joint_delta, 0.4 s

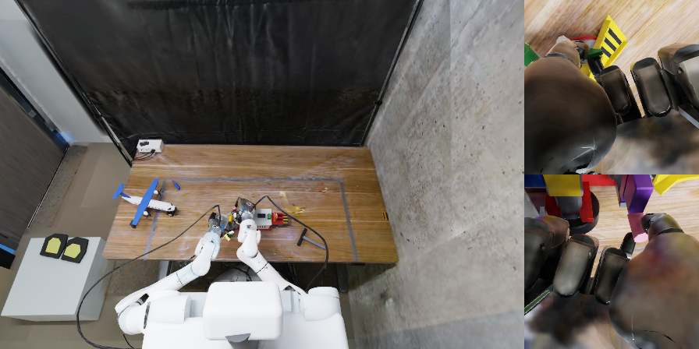R joints -52 1 -42 -104 -71 -52 20, 539 79 80, 25 44 -86, -89 46 -2, 15, tips -25 -149 236, -24 -172 237, -7 -144 142, 13 -146 138, 32 -150 128. L joints 56 48 45 -135 82 38 -53, 437 134 64, 9 11 -99, 99 6 10, 3, tips -26 163 225, -31 175 228, -12 152 144, 5 158 133, 24 162 123. Camera -106 -29 1373, 55 -2 -83, -2 -100 2

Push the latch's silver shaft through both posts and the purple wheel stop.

R500501497499504504505485t500500500r500500500l500500500 L480488499518492490501497t500500500i500501500m500500500
